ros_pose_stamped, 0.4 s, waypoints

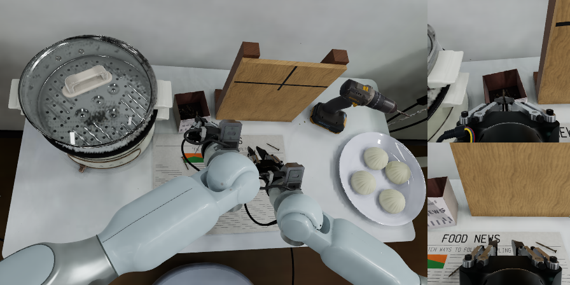R 566 -91 66, 75 6 -66, 2 -100 -7, 27. L 630 82 136, 72 10 -68, 4 -99 -11, 5. Camera 304 196 864, 33 -20 -92, -7 -98 18
right_pose: {position: {x: 0.5659, y: -0.0909, z: 0.0656}, orientation: {x: -0.912, y: 0.006, z: -0.409, w: 0.034}}
right_gripper: {position: 0.0273}
left_pose: {position: {x: 0.6305, y: 0.0822, z: 0.1364}, orientation: {x: -0.917, y: 0.006, z: -0.393, w: 0.059}}
left_gripper: {position: 0.0049}

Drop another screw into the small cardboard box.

right_pose: {position: {x: 0.5559, y: -0.1073, z: 0.0358}, orientation: {x: -0.930, y: 0.031, z: -0.367, w: 0.000}}
right_gripper: {position: 0.0287}
left_pose: {position: {x: 0.6754, y: 0.0846, z: 0.1365}, orientation: {x: -0.914, y: -0.056, z: -0.398, w: 0.064}}
left_gripper: {position: 0.0000}
